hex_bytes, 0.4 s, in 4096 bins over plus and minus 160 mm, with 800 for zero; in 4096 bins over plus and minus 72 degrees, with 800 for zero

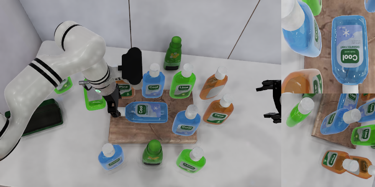R 292 479 238, -14 90 41, -26 -43 86, 57. L -71 647 311, 13 99 8, -1 9 -100, 50. Camera 764, 0 88 48, 100 0 0

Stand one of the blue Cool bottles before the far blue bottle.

8008008008008008001AB8008049D080580380E51E
